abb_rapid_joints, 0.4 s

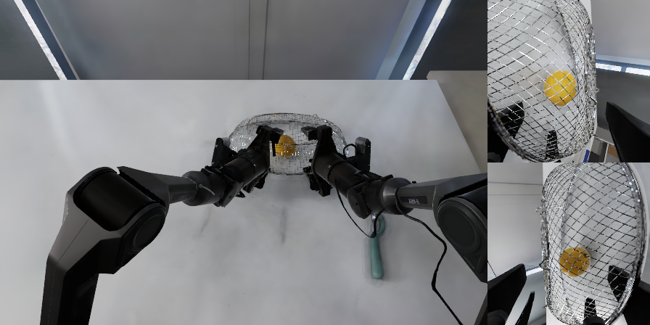R joints 23 115 -49 -3 -34 97, 460 -115 77, 81 34 -48, -46 -12 -88, 100. L joints -38 124 -68 3 -26 -99, 461 -26 73, 73 -50 -47, 40 -25 89, 99. Camera -22 32 714, 57 1 -82, 1 -100 0
T_ROB_R: MoveAbsJ [23.4,115.4,-49.1,-3.3,-34.2,96.9], vmax, fine, tool0;
T_ROB_R: g_MoveTo 99.5;
T_ROB_L: MoveAbsJ [-38.5,124.4,-67.7,3.2,-26.3,-99.4], vmax, fine, tool0;
T_ROB_L: g_MoveTo 99.2;

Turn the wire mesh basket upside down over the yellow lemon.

T_ROB_R: MoveAbsJ [24.7,117.6,-51.6,-1.2,-30.8,92.5], vmax, fine, tool0;
T_ROB_L: MoveAbsJ [-38.8,126.4,-71.5,4.3,-20.4,-99.3], vmax, fine, tool0;
